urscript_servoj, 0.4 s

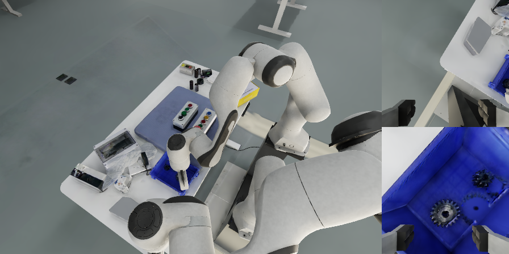R joints 31 39 22 -111 -22 144 70, 358 245 62, -3 0 -100, 68 -74 -2, 69. L joints 22 -31 28 -155 18 128 49, 240 536 284, 1 2 -100, 53 -85 -1, 75. Camera 116 553 995, 30 -49 -82, -86 -52 0
servoj([0.5448, 0.6806, 0.3885, -1.9380, -0.3767, 2.5203, 1.2215]) # right
rq_move(28) # right
servoj([0.3870, -0.5359, 0.4838, -2.7094, 0.3067, 2.2281, 0.8614]) # left
rq_move(9) # left

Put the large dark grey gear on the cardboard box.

servoj([0.5566, 0.6731, 0.3784, -1.9338, -0.4114, 2.5279, 1.2450]) # right
rq_move(24) # right
servoj([0.3832, -0.5362, 0.4866, -2.7041, 0.2989, 2.2009, 0.8907]) # left
rq_move(0) # left
